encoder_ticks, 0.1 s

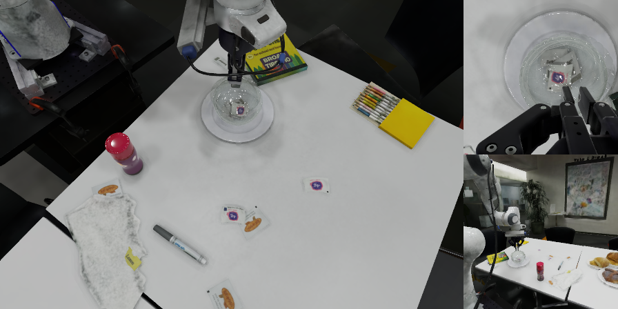R joints 38 20 -14 -127 9 146 -21, 503 214 126, -2 1 -100, -59 81 2, 15. Camera 801 -134 653, -30 34 -89, 74 67 1
2475,2277,1885,601,2151,3712,1810,15

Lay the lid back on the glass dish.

2475,2282,1885,614,2148,3710,1814,0
